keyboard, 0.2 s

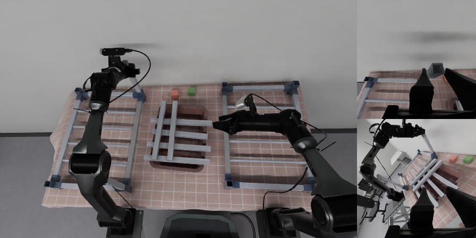R 80 684 302, -88 42 22, 46 61 65, 49. L -273 668 555, 5 64 76, 100 1 -7, 49. Camera 941, -8 90 42, 100 9 0

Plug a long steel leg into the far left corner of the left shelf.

R> z2 L> a2 r14 s19
